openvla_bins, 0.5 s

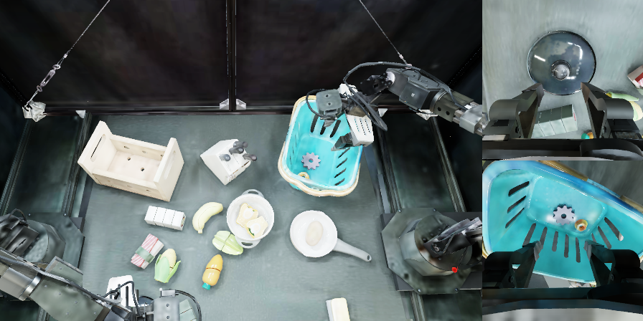R 223 -61 827, -38 45 81, 12 89 -44, 61. L -227 338 700, 2 46 89, -16 -88 46, 49. Camera 850, 1 -44 -90

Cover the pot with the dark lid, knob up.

128 128 128 128 128 128 253 129 135 140 128 124 125 199
